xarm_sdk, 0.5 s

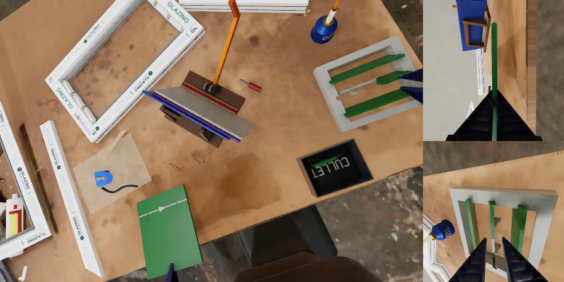R 286 -489 78, 48 -1 -88, -87 7 -48, 27. L 58 292 63, 89 -38 -25, -27 1 -96, 7. Camera 258 -78 692, 16 17 -97, -39 -89 -22
right.set_servo_cartesian([286.2, -488.9, 78.4, -151.1, 1.3, -93.9])
right.set_gripper_position(218)
left.set_servo_cartesian([58.4, 291.7, 62.8, -104.8, -5.2, -111.6])
left.set_gripper_position(57)

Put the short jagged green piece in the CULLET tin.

right.set_servo_cartesian([290.3, -500.0, 71.9, -150.0, 0.3, -94.4])
right.set_gripper_position(223)
left.set_servo_cartesian([57.7, 292.0, 62.5, -105.0, -5.1, -111.6])
left.set_gripper_position(0)
